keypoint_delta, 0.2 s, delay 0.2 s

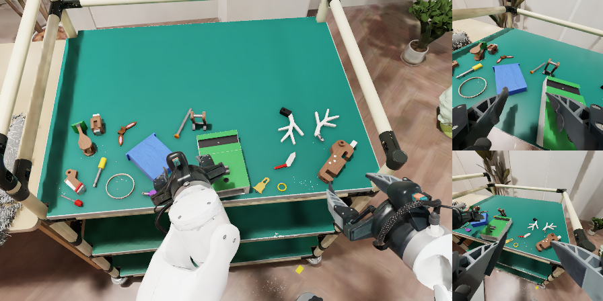R 221 564 269, -33 50 80, 92 0 38, 86. L -87 667 352, -23 63 74, 90 -15 40, 68. Camera 746, 1 86 51, 100 -1 0

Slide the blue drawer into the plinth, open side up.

R500500500 L491503522479514500462508455
